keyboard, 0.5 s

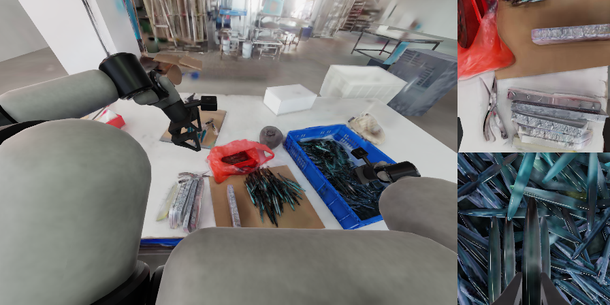R 599 563 416, 4 86 51, 94 -21 26, 11. L -85 319 365, 42 91 4, 9 0 -100, 89. Base. Camera 676, 3 72 69, 100 -4 0

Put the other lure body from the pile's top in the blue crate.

R> d16 f64 w6 j1 x6
